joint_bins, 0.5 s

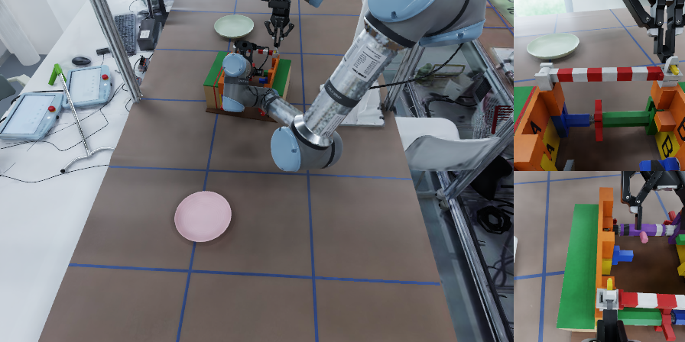R joints 32 -81 121 -56 115 -1, 341 -169 206, 9 51 -85, 98 -18 -1, 15. L joints -38 -133 -71 -163 -133 4, 460 -21 165, -11 -75 -65, -99 16 -3, 76. Camera 377 1112 1026, 3 -58 -82, -100 -4 0

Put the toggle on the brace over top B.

128 130 127 127 128 128 0 128 128 128 128 128 128 220
